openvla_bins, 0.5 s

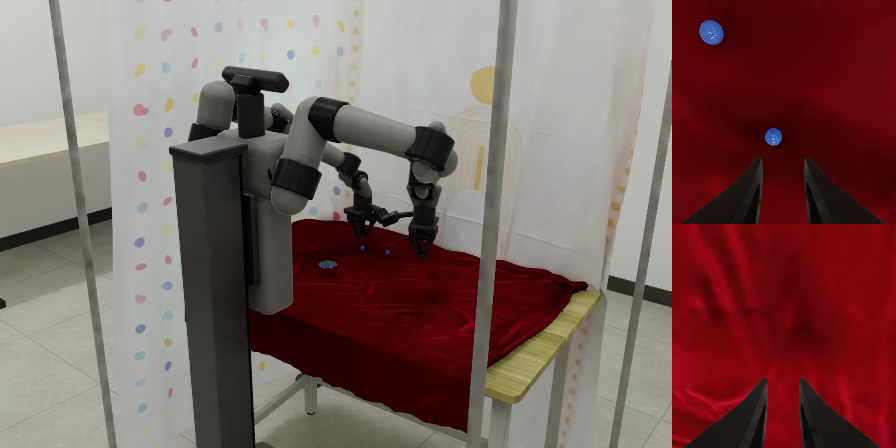R 224 79 1811, 0 94 33, 26 -32 91, 19. L 79 36 2160, -2 94 34, -77 21 -61, 26. Camera 825, 0 -94 -34

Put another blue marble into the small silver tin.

194 132 84 128 163 140 57 128 131 129 128 128 128 73
